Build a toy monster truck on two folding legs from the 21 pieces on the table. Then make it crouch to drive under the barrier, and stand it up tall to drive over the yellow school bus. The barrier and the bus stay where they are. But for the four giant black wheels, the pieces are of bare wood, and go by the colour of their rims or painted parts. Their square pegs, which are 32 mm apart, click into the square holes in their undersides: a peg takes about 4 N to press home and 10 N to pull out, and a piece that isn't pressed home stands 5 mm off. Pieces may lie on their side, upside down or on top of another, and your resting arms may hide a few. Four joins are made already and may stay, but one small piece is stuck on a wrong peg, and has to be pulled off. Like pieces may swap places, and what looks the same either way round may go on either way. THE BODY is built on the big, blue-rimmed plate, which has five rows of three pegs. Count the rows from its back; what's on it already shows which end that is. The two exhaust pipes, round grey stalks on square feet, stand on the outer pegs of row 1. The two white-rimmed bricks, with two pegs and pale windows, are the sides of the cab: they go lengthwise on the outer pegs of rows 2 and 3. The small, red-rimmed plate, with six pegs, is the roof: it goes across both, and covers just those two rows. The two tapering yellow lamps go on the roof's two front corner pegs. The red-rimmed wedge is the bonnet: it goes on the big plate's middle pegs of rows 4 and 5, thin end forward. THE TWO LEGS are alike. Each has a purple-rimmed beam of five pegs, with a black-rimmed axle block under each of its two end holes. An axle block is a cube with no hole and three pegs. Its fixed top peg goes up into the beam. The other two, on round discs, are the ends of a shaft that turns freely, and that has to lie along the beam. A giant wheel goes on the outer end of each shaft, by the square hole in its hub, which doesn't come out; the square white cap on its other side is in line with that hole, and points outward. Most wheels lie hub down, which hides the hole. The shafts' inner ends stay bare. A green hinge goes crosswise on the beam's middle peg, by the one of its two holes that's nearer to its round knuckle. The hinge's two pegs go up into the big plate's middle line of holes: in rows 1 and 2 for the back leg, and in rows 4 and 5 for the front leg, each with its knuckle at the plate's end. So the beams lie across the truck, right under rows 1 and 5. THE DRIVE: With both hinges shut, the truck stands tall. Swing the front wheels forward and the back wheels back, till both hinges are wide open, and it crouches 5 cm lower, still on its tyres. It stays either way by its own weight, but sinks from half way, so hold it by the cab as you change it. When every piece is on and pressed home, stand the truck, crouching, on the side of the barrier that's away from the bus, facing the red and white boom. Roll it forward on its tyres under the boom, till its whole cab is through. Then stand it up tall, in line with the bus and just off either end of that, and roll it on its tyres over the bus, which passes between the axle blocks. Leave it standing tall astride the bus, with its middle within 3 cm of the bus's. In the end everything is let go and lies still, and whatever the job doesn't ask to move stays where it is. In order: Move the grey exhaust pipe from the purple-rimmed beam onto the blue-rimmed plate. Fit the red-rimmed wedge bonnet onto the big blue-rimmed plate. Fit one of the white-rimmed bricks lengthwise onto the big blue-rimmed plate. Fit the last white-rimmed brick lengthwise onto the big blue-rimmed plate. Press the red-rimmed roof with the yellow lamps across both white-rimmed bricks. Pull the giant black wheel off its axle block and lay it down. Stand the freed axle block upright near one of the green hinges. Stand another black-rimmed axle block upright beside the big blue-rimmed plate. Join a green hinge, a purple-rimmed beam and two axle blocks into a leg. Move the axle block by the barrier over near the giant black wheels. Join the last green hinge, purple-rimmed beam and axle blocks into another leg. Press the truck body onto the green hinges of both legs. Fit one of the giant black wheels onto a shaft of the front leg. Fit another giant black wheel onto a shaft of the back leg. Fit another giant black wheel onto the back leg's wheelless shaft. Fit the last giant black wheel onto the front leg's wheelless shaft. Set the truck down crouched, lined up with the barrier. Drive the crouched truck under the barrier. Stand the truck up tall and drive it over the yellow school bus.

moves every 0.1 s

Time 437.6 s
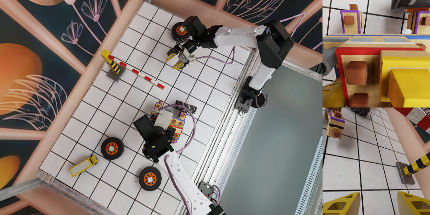C579 R512698344425538446434449556042 L505695263518590540593498463063

R507556573480549439500 L501516485500502494490
R515555570480549440500 L501517487499502494490
R526553567481550441500 L502517489497502495490
R534553565482550441500 L503518490496502496490
